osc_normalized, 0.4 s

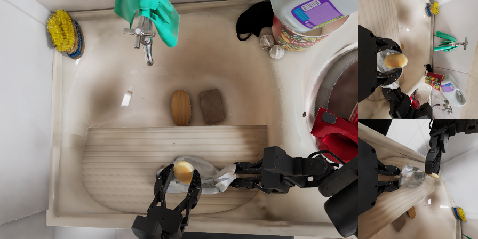R 234 7 -16, -10 84 -53, 94 -9 -32, 13. L 248 117 65, 84 -23 -48, -18 -97 14, 54. Camera 299 -1 850, 10 17 -98, 2 -99 -16

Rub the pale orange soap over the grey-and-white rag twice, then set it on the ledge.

[0.000, 0.000, 0.000, 0.000, 0.000, 0.000, 0.92, -0.009, -0.168, -0.044, -0.020, -0.022, 0.009, 0.75]
